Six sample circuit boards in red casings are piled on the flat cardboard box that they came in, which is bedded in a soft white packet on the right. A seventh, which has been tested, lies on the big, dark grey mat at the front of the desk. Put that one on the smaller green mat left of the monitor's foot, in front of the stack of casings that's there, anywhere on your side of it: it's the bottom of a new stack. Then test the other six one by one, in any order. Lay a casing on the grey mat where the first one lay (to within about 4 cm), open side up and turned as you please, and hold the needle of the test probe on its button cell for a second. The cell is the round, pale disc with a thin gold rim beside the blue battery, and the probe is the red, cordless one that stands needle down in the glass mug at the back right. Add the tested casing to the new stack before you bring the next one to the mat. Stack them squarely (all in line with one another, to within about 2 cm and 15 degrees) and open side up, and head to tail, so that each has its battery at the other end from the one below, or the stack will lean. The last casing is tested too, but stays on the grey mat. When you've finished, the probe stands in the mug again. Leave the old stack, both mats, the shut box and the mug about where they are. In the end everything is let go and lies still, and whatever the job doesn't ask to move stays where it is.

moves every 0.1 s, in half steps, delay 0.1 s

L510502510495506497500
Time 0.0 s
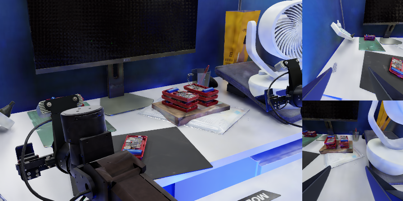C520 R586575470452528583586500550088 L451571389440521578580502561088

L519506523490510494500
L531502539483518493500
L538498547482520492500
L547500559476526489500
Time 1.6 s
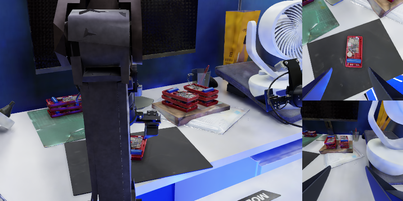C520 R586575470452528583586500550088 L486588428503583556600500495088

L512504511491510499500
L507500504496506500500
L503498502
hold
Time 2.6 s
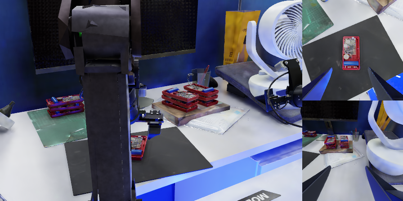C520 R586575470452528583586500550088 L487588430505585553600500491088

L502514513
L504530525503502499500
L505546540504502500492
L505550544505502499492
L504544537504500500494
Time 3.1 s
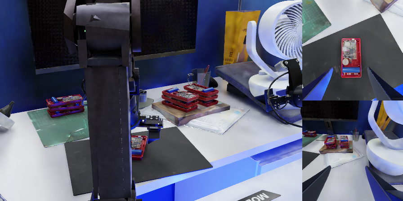C520 R586575470452528583586500550088 L488596435506585553599499490081

L504532533
L501522526
L500518521
L499510513
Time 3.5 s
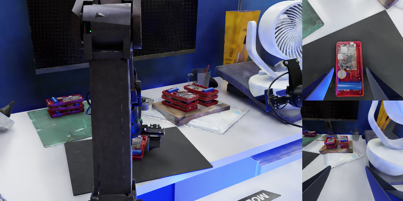C520 R586575470452528583586500550088 L489602439507584553599499489079

L499502506
L498500503503500499468
L499502502500500500468
L500502500500500500481
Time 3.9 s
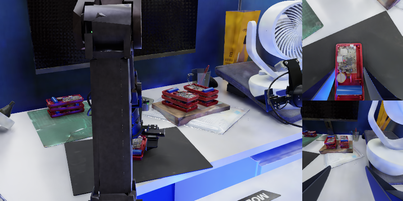C520 R586575470452528583586500550088 L489602440506584554599500489060

L500502500500498500489
L500502500500498500488
L500502500500498500488
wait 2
R479498504495498497500 L497482501
R460494509489496491500 L497460501
R431478520486494488500 L485442514500494500490
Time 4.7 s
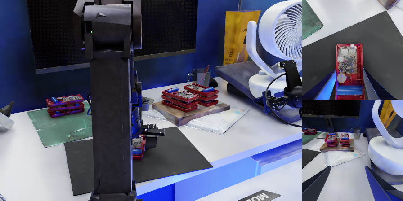C520 R582578470451536579585499553088 L489600440506584553599500489060

R411468527482494487500 L471432530503486499490
R392468535477492484500 L440454553500470500490
R386472538473492482500 L413474570497458501490
R386484545469490478500 L400494581497454501490
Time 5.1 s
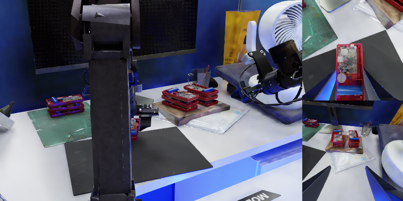C520 R563573476452555569581498558088 L480591451498584555600500504060

R389494549465488473500 L398502582497452501490
R399502555465488473500 L402504582498456499490
R408506556464486475500 L406506580498458499490
R429508547469488478495 L418508566498464499490
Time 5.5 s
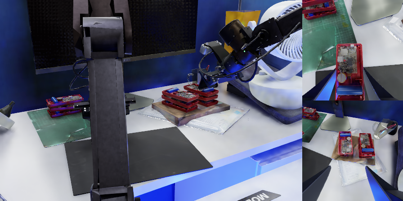C520 R541572488458575551576499565088 L461592467484585551595500531060

R445508540474490481495 L432508553497470501490
R462506526479492484500 L449506537499478502490
R470504520485492487500 L458502529499482502490
R480502511487494490500 L467498520499486502490
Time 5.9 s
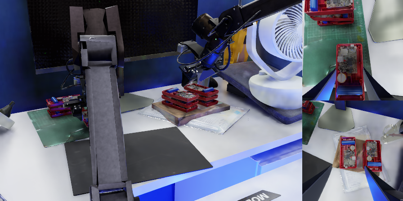C520 R532573496465585539574499568083 L451595477477585547590500544060

R484502507491496492500 L473496515499488502490
R495502501493496496500 L484496507499492502490
L490496501
R500498496 L494494499
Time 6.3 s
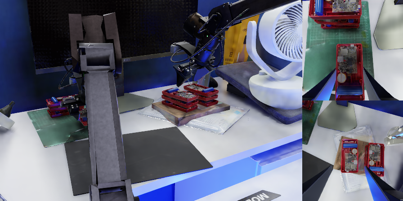C520 R530574497467588535572500569083 L449596479475586545588500548060

R499496497 L493492500
L493492500
L493492500
L494494499
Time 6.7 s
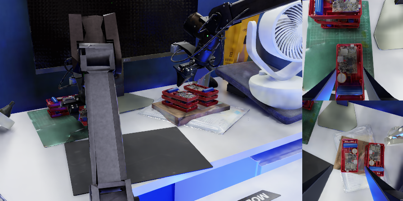C520 R530573497467588535572500569083 L449595479475586545588500548060

L494494499
L496494500
L496494500
L496494500
L496494500
L496494500
L496496500
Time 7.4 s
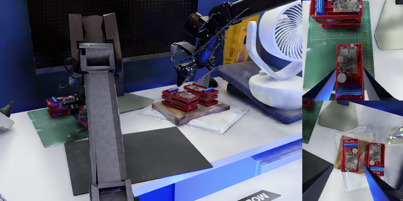C520 R530573496467588534572500570083 L448595479474585545588501548060

L497496501
L497496501
L499496502
hold
hold
